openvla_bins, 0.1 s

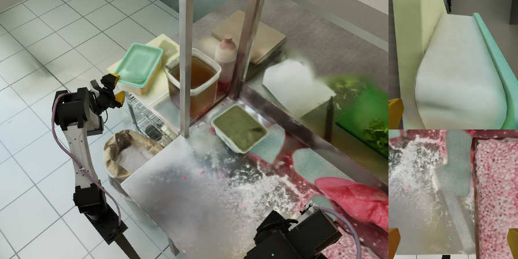R 227 255 716, 36 18 91, 70 60 -40, 94. L -308 -182 1296, 53 -70 48, -2 -57 -82, 93. Camera 1056, 0 -55 -84

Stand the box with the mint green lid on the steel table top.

128 128 128 128 128 128 255 128 128 128 128 129 127 254
